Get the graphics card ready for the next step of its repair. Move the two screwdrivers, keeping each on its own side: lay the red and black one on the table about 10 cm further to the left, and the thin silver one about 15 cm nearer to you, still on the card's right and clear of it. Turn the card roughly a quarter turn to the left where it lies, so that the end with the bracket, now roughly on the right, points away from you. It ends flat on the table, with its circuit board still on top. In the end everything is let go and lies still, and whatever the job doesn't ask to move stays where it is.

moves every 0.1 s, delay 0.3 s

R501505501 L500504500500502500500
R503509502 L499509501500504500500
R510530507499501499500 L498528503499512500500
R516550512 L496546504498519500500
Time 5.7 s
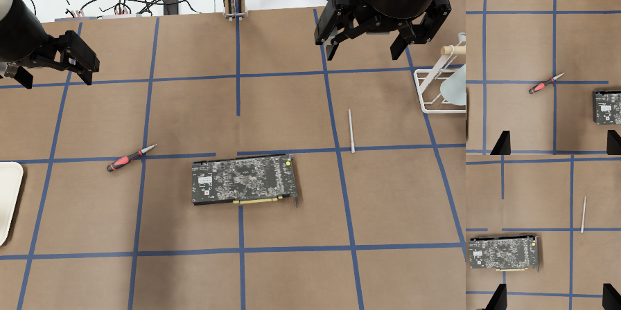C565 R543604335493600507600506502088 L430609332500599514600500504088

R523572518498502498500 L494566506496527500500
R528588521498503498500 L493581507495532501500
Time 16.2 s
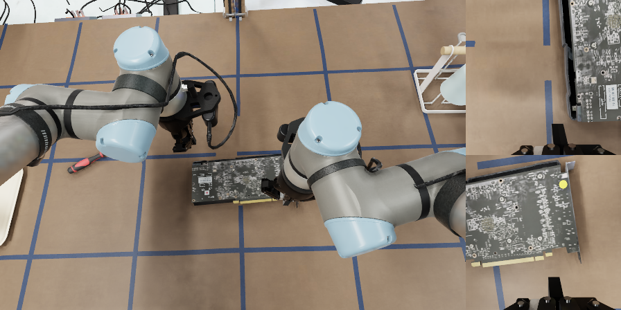C565 R518681305489599500599511492001 L473680341511599500497500400001

R495500500 L508501500
R497500501 L505502500
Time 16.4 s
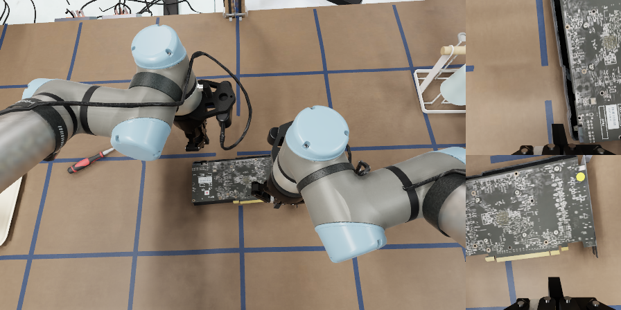C565 R515680304488599500599512492001 L478680341512599499493500400001

L503502500
L502501500
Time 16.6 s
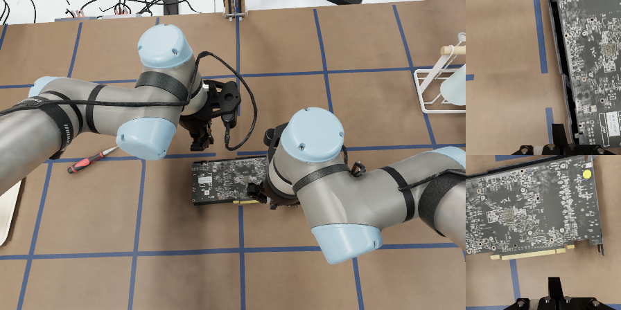C565 R514680304488599501599512492001 L479680341512599499492500400001

hold
hold
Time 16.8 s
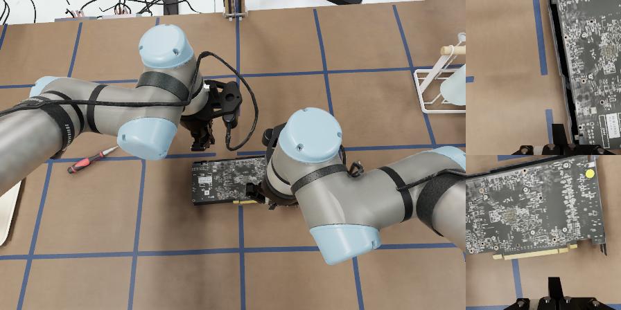C565 R513680304488599501599512492001 L480680341512599499492500400001

hold
hold
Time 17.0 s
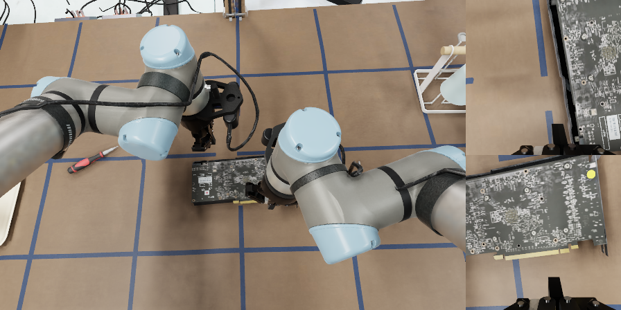C565 R514680304488599501599512492001 L480680341512599499492500400001

R501505499 L499505500
R500510499 L499510500
R500526499 L499526500
R500540498 L498541499
R500545498 L498545499
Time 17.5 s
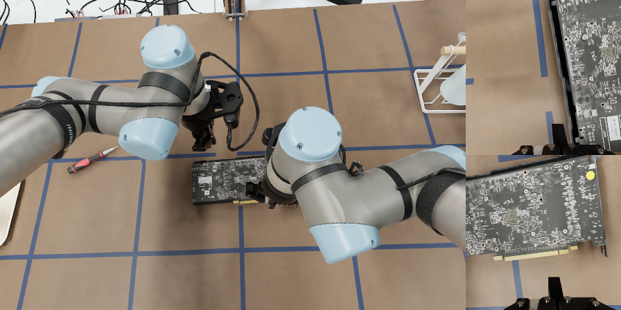C565 R514681304488599501599512492001 L480681342512599499492500400001

R500545498 L498545499
R501534499500498500500 L497534497499498500500
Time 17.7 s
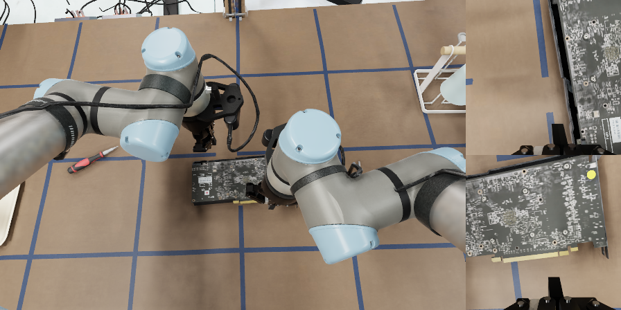C565 R514684304488599501599512492001 L480684342512599499492500400001

R503523501500496500500 L496523496499496500500
R507513504500491500500 L493514492499490500500
